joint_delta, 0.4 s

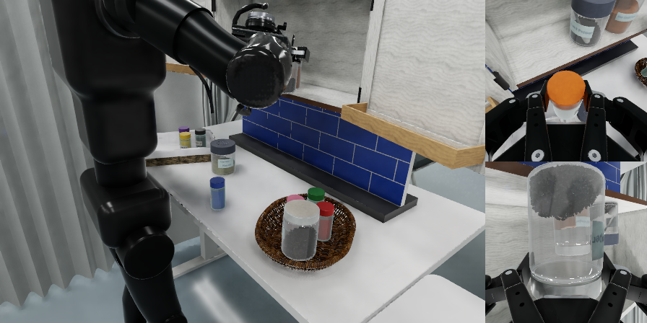R joints 31 -48 57 124 78 -27 20, 420 -119 406, 77 56 -31, -57 82 5, 80. L joints -32 88 -61 -125 -106 29 -12, 365 212 386, 69 -42 -59, -50 -87 4, 44. Camera -215 -819 519, 53 75 -41, 82 -58 0

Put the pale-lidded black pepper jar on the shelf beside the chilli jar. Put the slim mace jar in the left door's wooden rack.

R639561433340497488520460 L477635486545328496399456
